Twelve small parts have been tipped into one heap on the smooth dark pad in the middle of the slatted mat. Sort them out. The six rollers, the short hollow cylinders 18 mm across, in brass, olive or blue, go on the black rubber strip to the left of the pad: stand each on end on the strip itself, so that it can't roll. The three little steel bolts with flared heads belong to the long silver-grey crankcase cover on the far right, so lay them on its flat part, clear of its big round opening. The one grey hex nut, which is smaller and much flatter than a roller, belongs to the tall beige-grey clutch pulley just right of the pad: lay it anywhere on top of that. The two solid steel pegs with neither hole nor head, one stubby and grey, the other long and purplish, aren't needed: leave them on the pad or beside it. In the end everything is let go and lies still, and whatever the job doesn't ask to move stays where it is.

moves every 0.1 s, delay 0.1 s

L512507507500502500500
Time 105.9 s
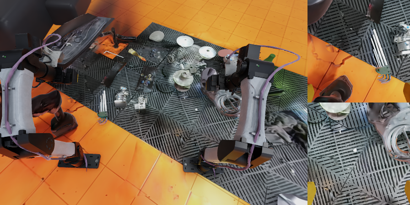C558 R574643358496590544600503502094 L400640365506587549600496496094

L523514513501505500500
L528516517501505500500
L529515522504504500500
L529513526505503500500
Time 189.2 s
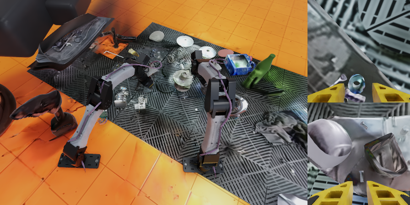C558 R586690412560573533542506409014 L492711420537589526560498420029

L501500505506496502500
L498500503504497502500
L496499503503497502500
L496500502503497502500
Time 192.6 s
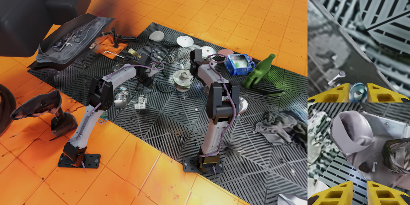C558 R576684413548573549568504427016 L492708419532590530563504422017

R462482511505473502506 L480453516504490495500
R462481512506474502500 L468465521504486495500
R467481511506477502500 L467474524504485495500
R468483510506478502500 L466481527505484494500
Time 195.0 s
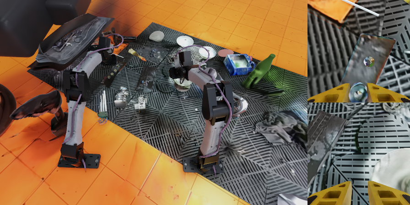C558 R529687421470573562594510533017 L430696450507581559600492500017

R452500507505467505500 L503504515505499499500
R452503504503467505500 L503505514505500499500
R453506501502467505500 L503504512504500499500
R454508499501467505500 L502501509504500500500
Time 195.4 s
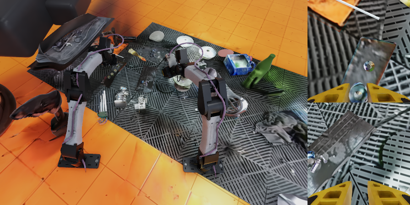C558 R518689425453570553581511557016 L430698451507580560600491501017

R455510497501467505500 L502496506503500500500
R457512495501467505500 L501494504
R459514493500467505500 L501496502
R463515491499469505500
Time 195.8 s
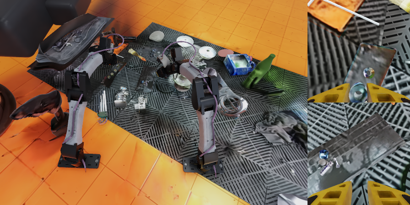C558 R508694427440569539563511577016 L431697454506577563600491501017

R470511489499475505500 L500503498
R476510486498478505500 L500503498
R479508486498480505500 L500503498
R480507490499482506500 L500503498
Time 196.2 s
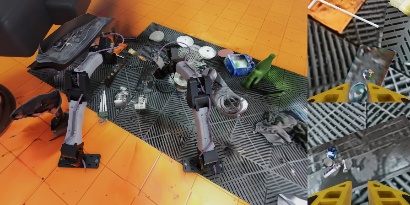C558 R502700427433569526546512588016 L431697454506577563600491501017

R482507489498484505500 L499503498
R485505487497487505500 L499503498
R487503488497488505500 L500503498
R488503488497488506500 L500503498
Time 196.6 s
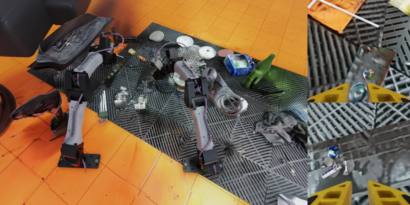C558 R500703427430569519536512592016 L431697454506577563600491501017

R488504490498488506500 L500502498
R490507490497488506500 L499503498
R491506489497490505500 L500503499
R492502490497492505500 L500502499
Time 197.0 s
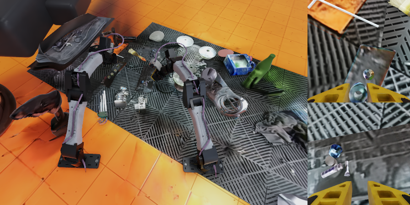C558 R498705427429569514529512595016 L431697454506577563600491501017

R493498489497494505500 L500502499
R493495492498495506500
R493495492498496506500 L500498500
R493495493498496506500 L500497501
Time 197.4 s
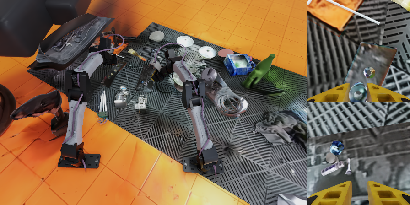C558 R498706426429569511527512596016 L431698453506578562600491501017

R494496493498497505500 L500497501
R496497495498498504500 L500498501
R497499497499499503500 L501497501
R499500498 L500497501
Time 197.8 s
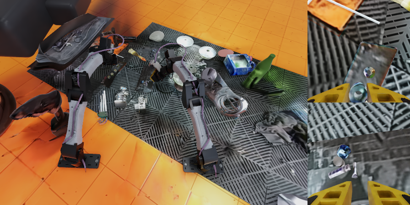C558 R497705425426566508524515596016 L431698453506578562600491501017

L500497501
L500498501
R500497502 L501498501
R500497502 L501498501
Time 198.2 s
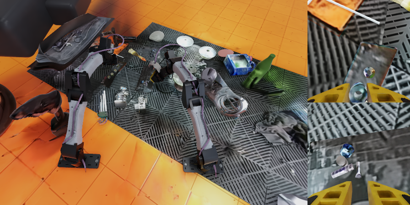C558 R497706424425566506523517596016 L431698453506578562600491501017

R500496502 L500498501
R500496502
R500494502
R500494502
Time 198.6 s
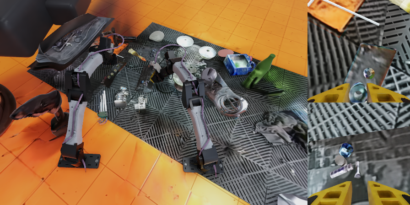C558 R497707424425566507523516596016 L431697454506578563600491501017

R500495501
R500495501
R500495501
R501495501
R501495501
R500495501
R500496501
R500496501
R501496501
R501497501
hold
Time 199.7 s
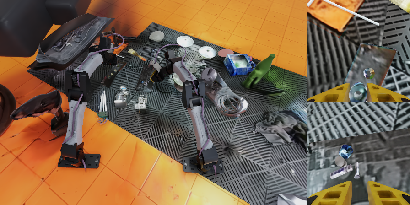C558 R497706424425565507523516596016 L431697454506578563600491501017

hold
hold
hold
hold
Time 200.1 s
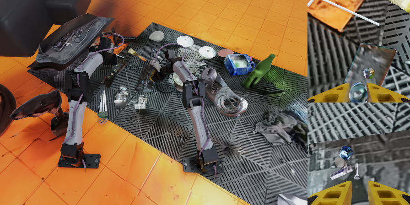C558 R497705424425565508523515596016 L431697454506578563600491501017

hold
R493508497 L500510499500497498500
R487514495 L501519499500495496500
R488514496 L500519499500495496500
R486515497 L500519499501494495500
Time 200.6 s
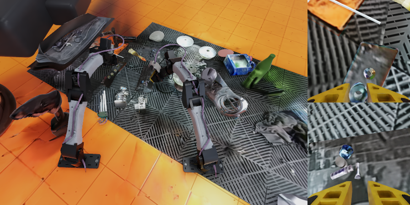C558 R496707424425566507524516596016 L431700453506578562599490503017

R487513500 L501514502502493494500
R491514500 L502512502502494495500
R493515499 L501509502503493495500
R494516499 L501511502503493495500
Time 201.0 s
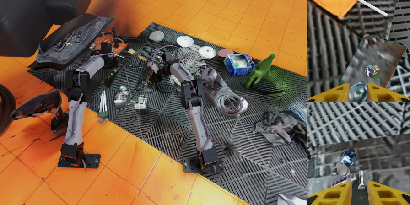C558 R493708423425566508523515596016 L431705453506578562599486508017

R495516498 L501513500501493495500
R495515498 L502509501501495496500
R495516498 L502507502502497498500
R495518497 L502509500
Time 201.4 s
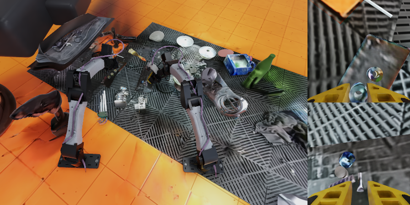C558 R492709424425565509524514596016 L431708453506577564597482513017

R496520497 L501511498
R496520496 L502511497
R497520496 L502509498
R497519496497499499500 L502508498
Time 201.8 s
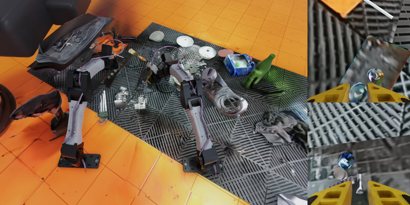C558 R492709424425565509524514596016 L430708454506576564597481514017

R497517496 L502508498
R497517496 L502508498
R497518496 L502507498
R497517496 L502505498
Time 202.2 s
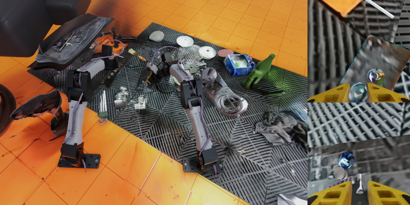C558 R492709424425565509524514596016 L431709453505576564597481514017

R498517497 L501503499
R500516498 L500502499
R501511499
R501505500
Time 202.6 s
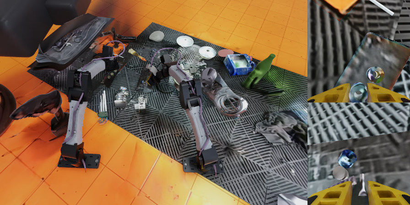C558 R491712423425566507523515596016 L431710453505576564597481514017

R500505500
R500505500
R501505500
R501504499
R501504499
